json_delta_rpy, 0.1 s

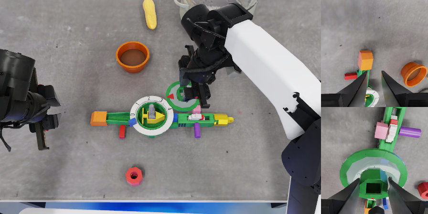R 348 -59 131, -4 25 -97, -99 -16 0, 34. L 271 232 163, 41 -13 -90, 90 21 38, 18. Camera 4 -1 706, 46 0 -89, 3 -100 2

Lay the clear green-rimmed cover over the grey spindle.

{"right": {"position": {"x": -4.9, "y": 12.7, "z": 3.1}, "rotation": {"roll": 0.3, "pitch": 0.0, "yaw": -1.3}, "grip": 0.00}, "left": {"grip": 0.21}}
